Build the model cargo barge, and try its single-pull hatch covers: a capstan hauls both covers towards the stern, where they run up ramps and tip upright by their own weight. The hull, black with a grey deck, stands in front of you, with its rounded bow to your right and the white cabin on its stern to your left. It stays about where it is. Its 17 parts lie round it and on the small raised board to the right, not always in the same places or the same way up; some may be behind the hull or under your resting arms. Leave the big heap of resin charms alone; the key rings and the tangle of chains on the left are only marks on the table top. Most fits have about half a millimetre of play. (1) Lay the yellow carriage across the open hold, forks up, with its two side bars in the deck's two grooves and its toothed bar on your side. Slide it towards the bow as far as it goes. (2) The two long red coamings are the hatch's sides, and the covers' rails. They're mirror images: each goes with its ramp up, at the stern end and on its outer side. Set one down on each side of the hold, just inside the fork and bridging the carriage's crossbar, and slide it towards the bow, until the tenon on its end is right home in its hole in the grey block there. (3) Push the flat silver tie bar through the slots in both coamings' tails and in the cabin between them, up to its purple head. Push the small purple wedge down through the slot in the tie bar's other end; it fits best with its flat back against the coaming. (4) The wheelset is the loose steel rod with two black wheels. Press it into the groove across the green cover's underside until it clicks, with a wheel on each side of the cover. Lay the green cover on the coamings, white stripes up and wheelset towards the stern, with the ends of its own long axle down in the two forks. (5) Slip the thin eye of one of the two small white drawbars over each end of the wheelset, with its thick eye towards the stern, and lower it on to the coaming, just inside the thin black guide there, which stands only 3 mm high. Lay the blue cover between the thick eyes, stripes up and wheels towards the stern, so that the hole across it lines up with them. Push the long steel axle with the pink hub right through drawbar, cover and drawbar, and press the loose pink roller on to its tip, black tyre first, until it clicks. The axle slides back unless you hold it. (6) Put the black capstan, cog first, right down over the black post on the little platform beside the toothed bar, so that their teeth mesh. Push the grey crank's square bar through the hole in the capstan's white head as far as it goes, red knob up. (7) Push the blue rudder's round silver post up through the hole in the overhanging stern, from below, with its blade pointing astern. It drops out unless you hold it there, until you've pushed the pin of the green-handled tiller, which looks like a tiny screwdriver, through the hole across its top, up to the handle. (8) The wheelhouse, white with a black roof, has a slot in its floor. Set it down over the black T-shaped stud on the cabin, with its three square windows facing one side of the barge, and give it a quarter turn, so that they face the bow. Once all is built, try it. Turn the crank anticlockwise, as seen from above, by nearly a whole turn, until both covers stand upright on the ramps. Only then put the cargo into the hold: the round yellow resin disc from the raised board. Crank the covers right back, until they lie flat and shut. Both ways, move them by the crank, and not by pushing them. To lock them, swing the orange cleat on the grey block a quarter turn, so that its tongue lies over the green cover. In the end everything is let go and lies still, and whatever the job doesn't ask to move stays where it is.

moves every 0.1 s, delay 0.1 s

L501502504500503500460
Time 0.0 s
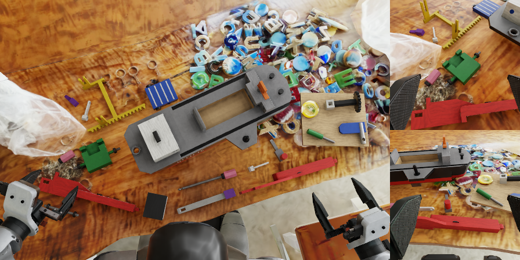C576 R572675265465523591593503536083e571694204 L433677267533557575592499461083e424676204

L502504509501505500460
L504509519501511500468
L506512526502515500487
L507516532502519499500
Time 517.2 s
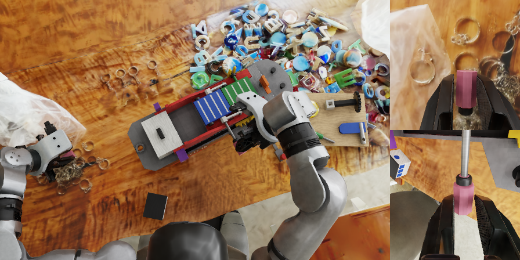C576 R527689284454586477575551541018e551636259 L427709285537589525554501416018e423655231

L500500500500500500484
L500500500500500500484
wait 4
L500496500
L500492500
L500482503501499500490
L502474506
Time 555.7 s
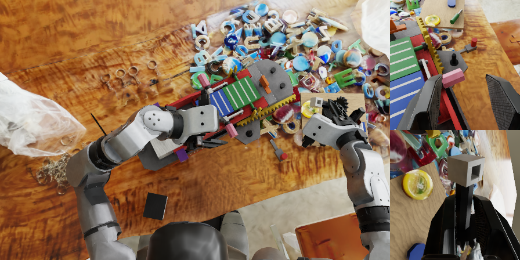C576 R577687311487552584533422553015e581650226 L520674291584555503503500400040e451668270

R483491498505501510490
R479490497505501512490
R484492498504500509490
R483492498504500510490
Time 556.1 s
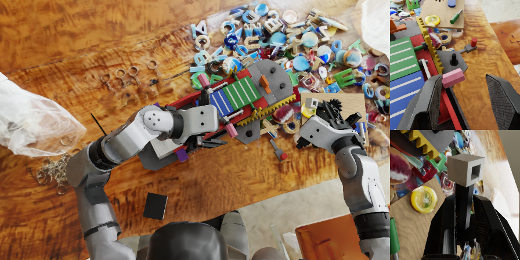C576 R573685310484547587543424549015e581651224 L520674291584555503503500400040e451668270

R482491497504500511490
R479490496505500513490
R484492497504500509490
R483492497504500510490
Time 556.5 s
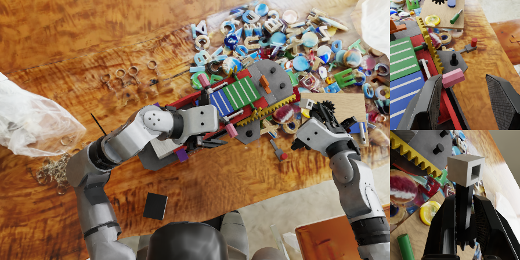C576 R568683309480540589554428544015e581651222 L520674291584555503503500400040e451668270

R482492496503501511490
R481492495504501513490
R484494496503501509490
R483493496503500509490
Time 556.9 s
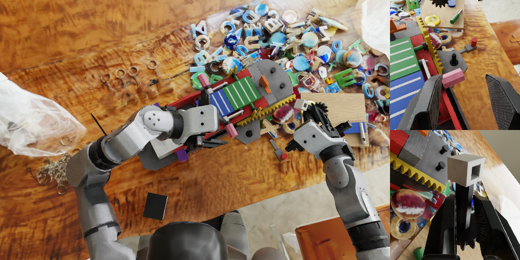C576 R564680308478534591564434540015e581652220 L520674291584555503503500400040e451668270

R482494495503501511490
R481493494503501513490
R484495495502500510490
R484494495503500510490
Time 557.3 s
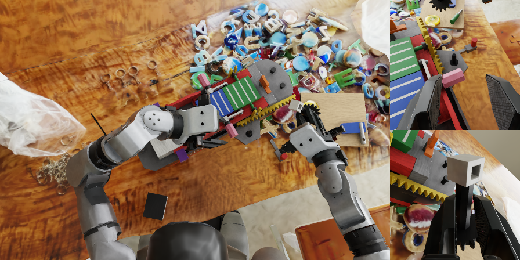C576 R560679306477528593573441536015e581652219 L520674291584555503503500400040e451668270

R482494495503501511490
R480493494503501513490e499495499
R483495495502500510490e499495500
R482489496504500510490
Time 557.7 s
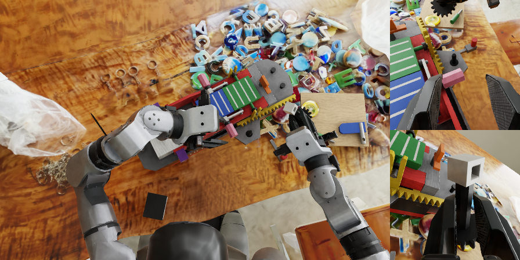C576 R556680304477526594581451533015e581652218 L520674291584555503503500400040e451668270

R479483497507500511490
R479490494504501512490
R482493494503500510490
R483496494502501510490
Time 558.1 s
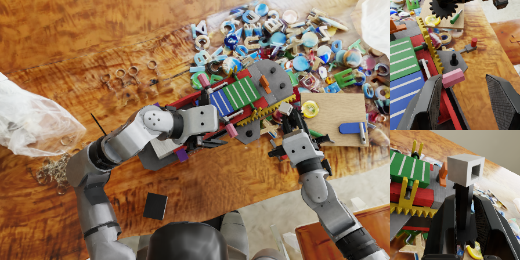C576 R551675304477517596587459528015e581651219 L520674291584555503503500400040e451668270

R483495494503501512490
R481494493503501513490
R484496493502501511490
R484497493501501511490
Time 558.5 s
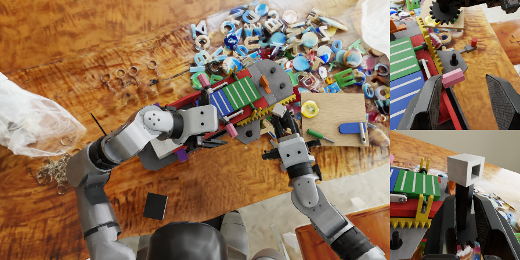C576 R546672302478510597592469524015e581651220 L520674291584555503503500400040e451668270

R484497493501501511490
R483496492501501512490
R485496493501502511490
R486498493501501510490
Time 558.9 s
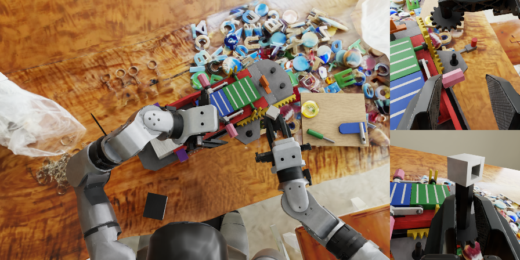C576 R542670301481505598596480520015e581651223 L520674291584555503503500400040e451668270

R487499493501501509490
R487499493501501509490
R487498493502500508490
R489499494501500507490
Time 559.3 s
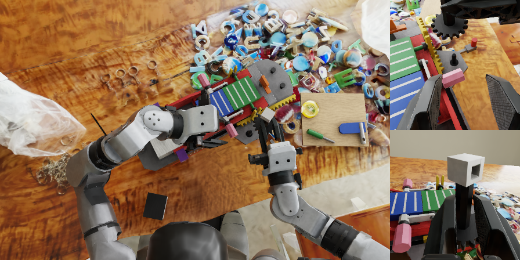C576 R538670300483502598598490518015e581651228 L520674291584555503503500400040e451668270

R491498494501500505490
R492501495501500504490
R493503495501499504490
R493504495501499504490
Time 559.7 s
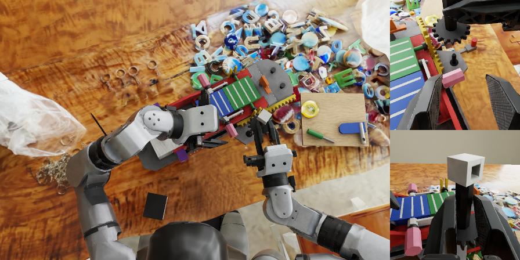C576 R536671299484500599599494516015e580651232 L520674291584555503503500400040e451668270

R494503496501499503490
R494503496500499503490
R495503496
R495503496
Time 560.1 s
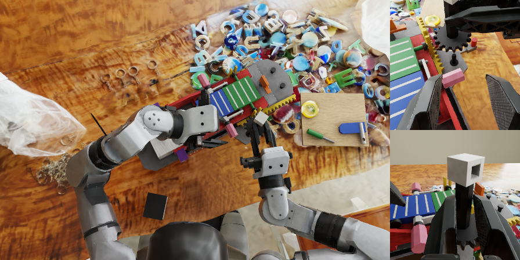C576 R536672298485499599599497515015e580652235 L520674291584555503503500400040e451668270

R495504497
R496504497500498502490
R496505497
R497505497
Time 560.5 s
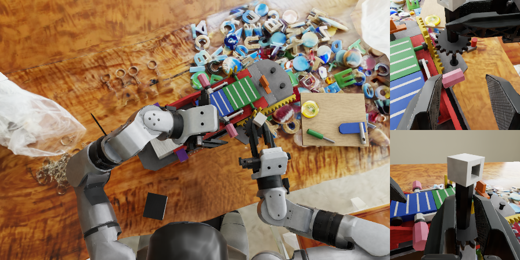C576 R535673298485499599599498515015e580653236 L520674291584555503503500400040e451668270

R496505497
R497503497
R496502497
R497502497
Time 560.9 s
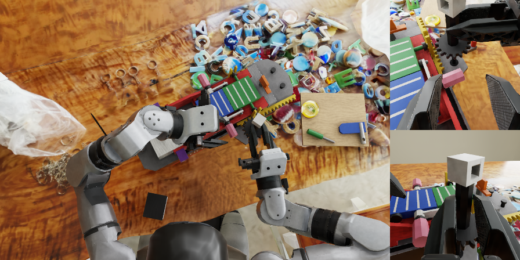C576 R535675298485499599599498515015e580654238 L520674291584555503503500400040e451668270

R497502497
R497501497
R497500497
R497500497
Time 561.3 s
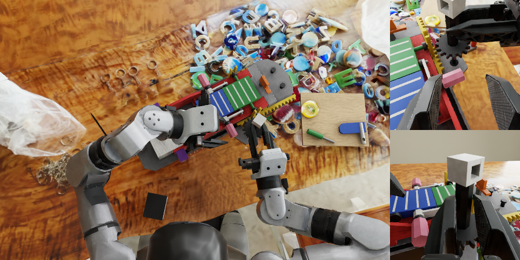C576 R535675298485499599599498515015e579654238 L520674291584555503503500400040e451668270

R497501497
R497501497
R497500497
R496500497
R496500497
R496500497
R496500497
R496500497
R496500497
R496502497500499501490
R496504497500500501490
R496504497500501501490
R499503498501502501490
R499502499
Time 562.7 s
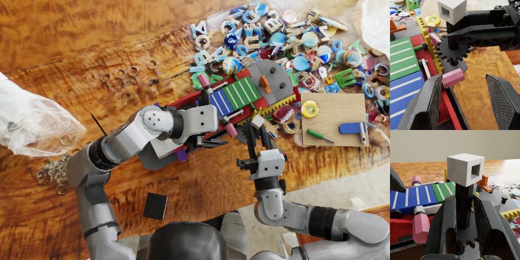C576 R535677298487500599599498513015e579655240 L520674291584555503503500400040e451668270

R498501499501501501490
R498502499
R497503498501501501490
R498503499501502501490
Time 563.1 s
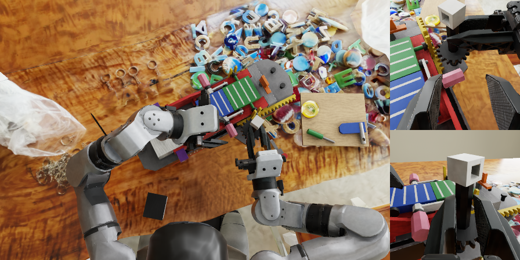C576 R535679298489499599599498511015e578656243 L520674291584555503503500400040e451668270

R497500499
R499499499
R499499498
R498499498
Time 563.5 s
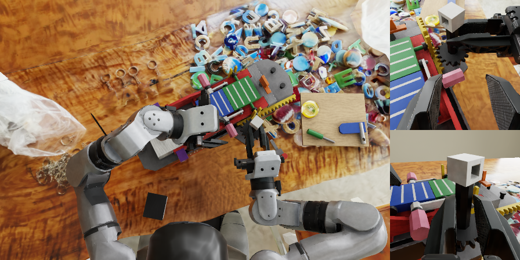C576 R535679298491499600600498509015e578657244 L520674291584555503503500400040e451668270

R498498498
R498498498
R498499498
R498499498
R497499498
R497499498
R497498498
R498498498
R498498498
R498498498
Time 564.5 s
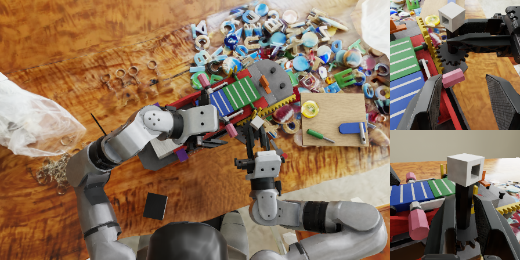C576 R535679298492499600600498508015e578657244 L520674291584555503503500400040e451668270

R497499498
R497499498
R497499498
R497498498
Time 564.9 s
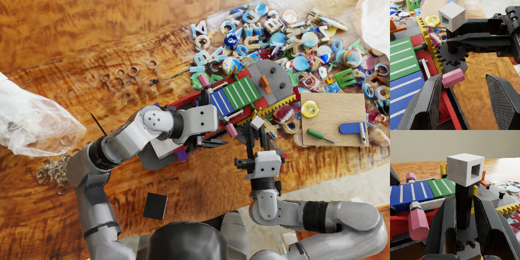C576 R535679298491499600600498509015e578657244 L520674291584555503503500400040e451668270

R497498498
R497499498
R497499498
R497498498
R496498497500498502490
R496498497
R496498498
R497498498
R498498498
R498499498
R497499498
R497499498
R497499498
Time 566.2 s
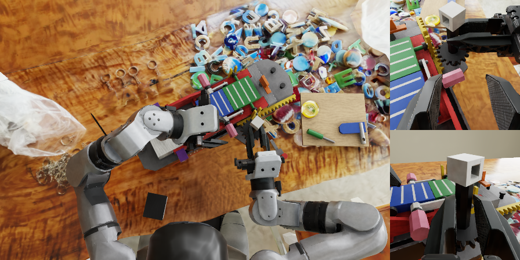C576 R535679298491499600600499509015e578657244 L520674291584555503503500400040e451668270

R498498498
R498498498
R498499498
R497499498
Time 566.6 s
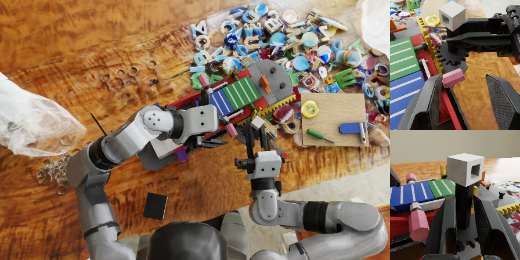C576 R535679298491499600600499509015e578657244 L520674291584555503503500400040e451668270

R497499498
R497499498
R497499498
R497499498
R497499498
R497499498
R498499498
hold
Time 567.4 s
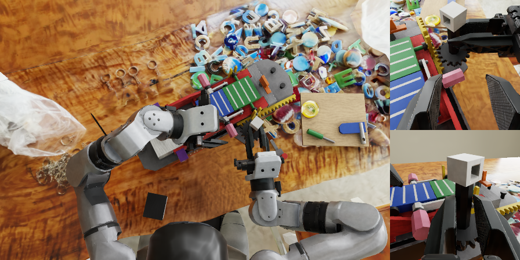C576 R534679298490499600600500510015e578657244 L520674291584555503503500400040e451668270

hold
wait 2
R501500501
R502501501
R502501501
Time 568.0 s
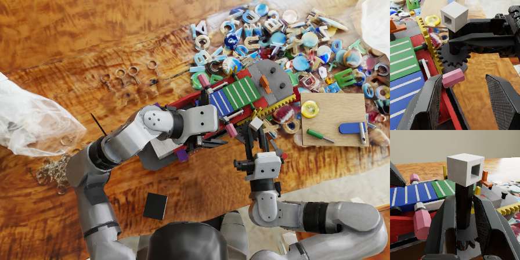C576 R534678298490498599599500510015e578657244 L520674291584555503503500400040e451668270

R502501501
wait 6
R500502500
R500504500
R500504500
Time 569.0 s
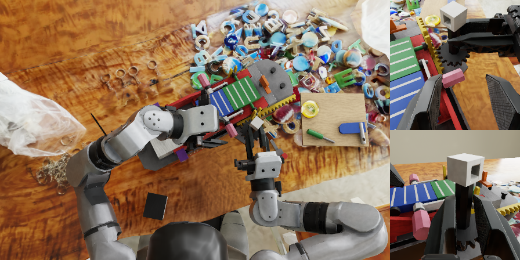C576 R534679298490499599599500510015e578658244 L520674291584555503503500400040e451668270

R500503500
R500504500
R499504500
R499503500
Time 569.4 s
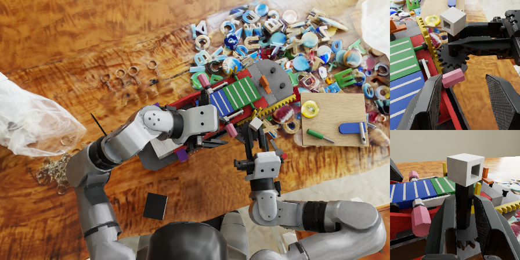C576 R534680298490499599599500510015e578659245 L520674291584555503503500400040e451668270

R499503499
R500504499
R500505500
R500504500
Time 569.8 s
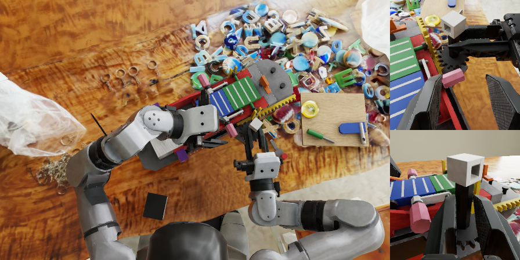C576 R535682298490499599600500510015e578660245 L520674291584555503503500400040e451668270

R499503500e502506497
Re502505497
R499498500
R499498500
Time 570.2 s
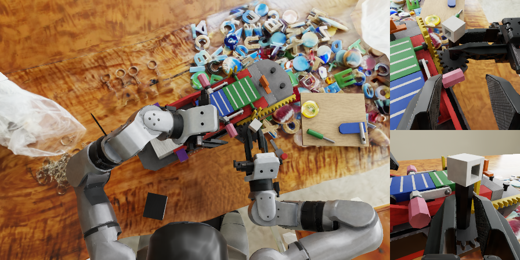C576 R535683298490499600600500510015e578661245 L520674291584555503503500400040e451668270

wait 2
R500500500
R500501500
R500503500
R499503500
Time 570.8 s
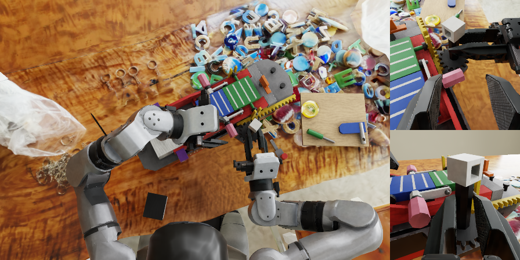C576 R535683298490499599599499510015e578662245 L520674291584555503503500400040e451668270

R499503500
R499502500
R499502500
R499502500
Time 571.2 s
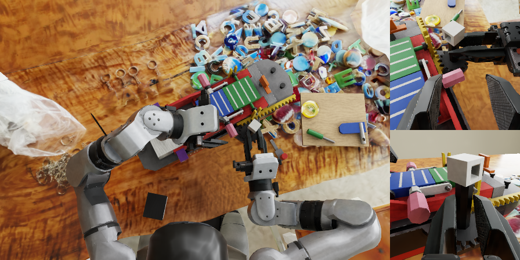C576 R534685298490499599600499510015e578663246 L520674291584555503503500400040e451668270

R499502500
R499503500e502506496
R499503500e502507496
R499501500
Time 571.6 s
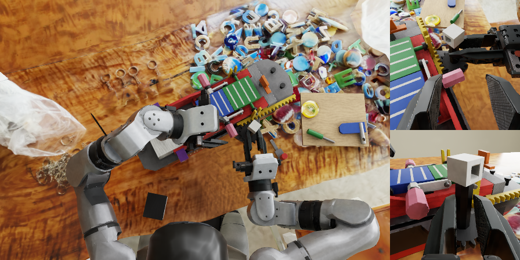C576 R535686298491499600600501510015e578664246 L520674291584555503503500400040e451668270

hold
hold
hold
hold
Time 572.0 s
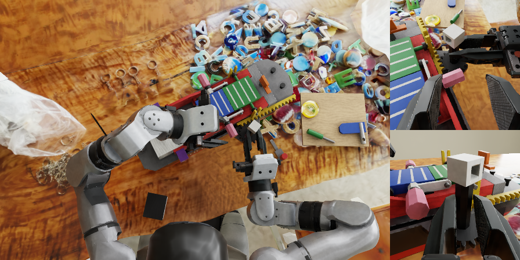C576 R535686298490498600600500510015e578665245 L520674291584555503503500400040e451668270

R500501500500500499521
R500501500500500499521
R500501500499500500517
hold
hold
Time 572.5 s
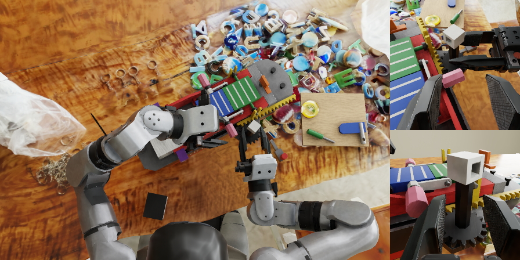C576 R534687298490499600600499510035e578665245 L520674291584555503503500400040e451668270

hold
hold
R500498498
R500497496
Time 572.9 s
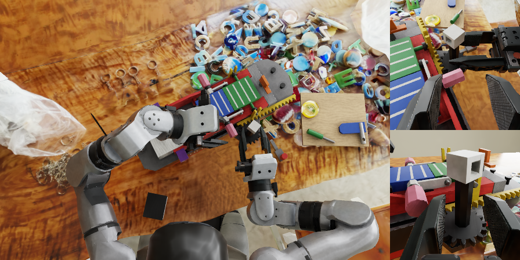C576 R534687298490499600600500510035e578665245 L520674291584555503503500400040e451668270

R501496491
R502495487
R504496484
R504497483
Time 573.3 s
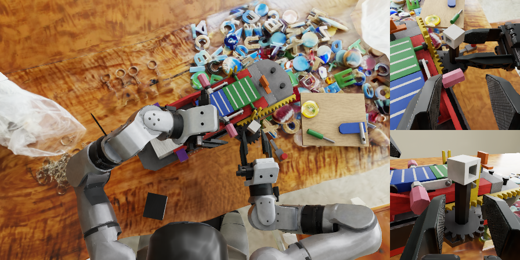C576 R535685294490499599600500510035e579664242 L520674291584555503503500400040e451668270

R504498483
R502498485e505502485
R505501487498497502513e506497480
R507500488497495503513
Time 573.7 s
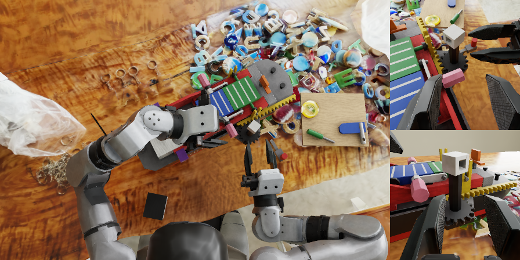C576 R538686289491501600600500509040e581662237 L520674291584555503503500400040e451668270

R505498492498495504507
R505506496494493505500
R506511500491491505500
R512513503489493504500
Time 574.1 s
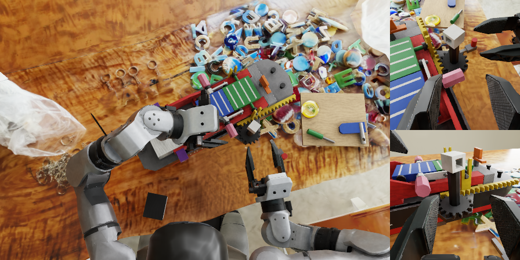C576 R540686288482505598598504518047e582658229 L520674291584555503503500400040e451668270

R511513503488491504500
R511513503487490505500
R512513503489491504500
R512514502488491502500
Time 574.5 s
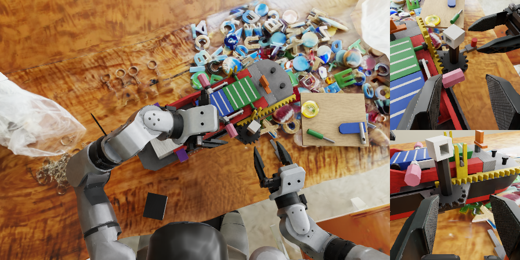C576 R543689289470517594595511529047e581651222 L520674291584555503503500400040e451668270

R512513502488489500500
R514511502488492499500
R513512500487491498500
R515511499487491496500
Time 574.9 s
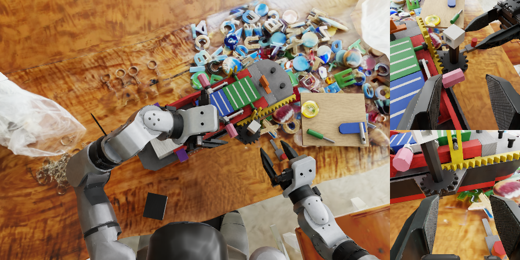C576 R546693289458529586591515539047e579648217 L520674291584555503503500400040e451668270

R514510499489493495500
R514509499489494493500
R514507498489494491500
R514505498490495491500
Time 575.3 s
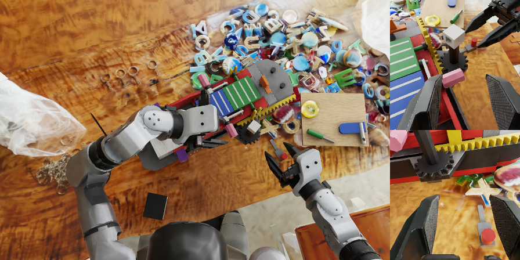C576 R549696287452543577587514547047e578647215 L520674291584555503503500400040e451668270

R513505497490496491500
R513504497491497490500
R514503497491498489500
R511501499494499492500
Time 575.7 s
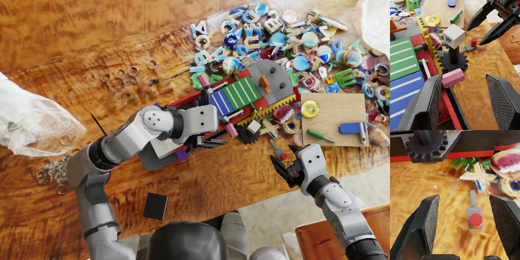C576 R552698285453557568586511550047e578646214 L520674291584555503503500400040e451668270

R510501498495500492500
R510500498495500492500
R510500497495500491500
R510499498495500492500
